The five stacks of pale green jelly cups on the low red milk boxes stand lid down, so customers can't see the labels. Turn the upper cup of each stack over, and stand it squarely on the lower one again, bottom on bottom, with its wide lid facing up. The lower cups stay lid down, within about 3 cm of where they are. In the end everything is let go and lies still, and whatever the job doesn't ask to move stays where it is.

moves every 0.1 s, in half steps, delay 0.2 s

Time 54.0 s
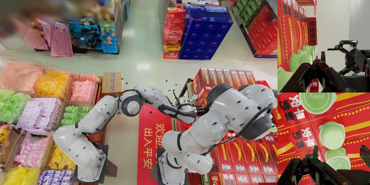C560 R678759347499600500533500595078e590628306 L648753364599501511501400500059e488697342

R506498497
R504500498
hold
hold
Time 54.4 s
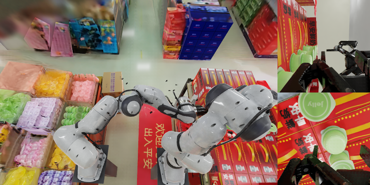C560 R676760347500600500537500593078e589628306 L648753364599501511501400500059e488697342

R509518495
R519536492
R519560494
R512570499
R502558504
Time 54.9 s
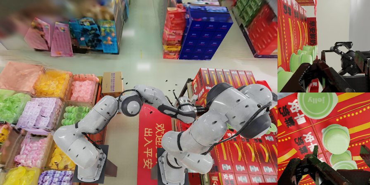C560 R678765346500600499537501593078e591630308 L648753364599501511501400500059e488697342

R502542504
R502522504
R502516502
R502510502502500500462
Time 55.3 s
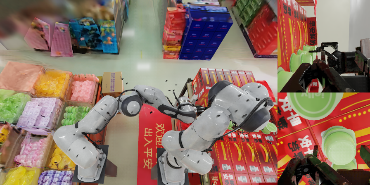C560 R679776346500600499537501593078e596634314 L648753364599501511501400500059e488697342

R502504502502500500462
R502500502502500500465
R500500502500500500475
R500488500500500500479
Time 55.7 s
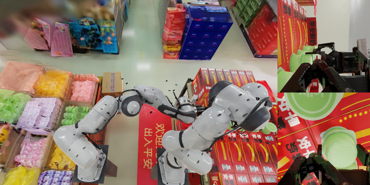C560 R679777346500600500537501593063e597635315 L648753364599501511501400500059e488697342

R500472502500500500479
R498442504500500500479
R497422506
R483412530500488500490
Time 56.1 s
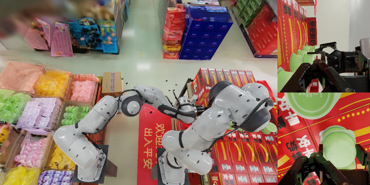C560 R680772347500600500537500593061e594633312 L648753364599501511501400500059e488697342

R472414552498476500490
R444446571498466500490
R426474571498460500490
R427500545500466500490
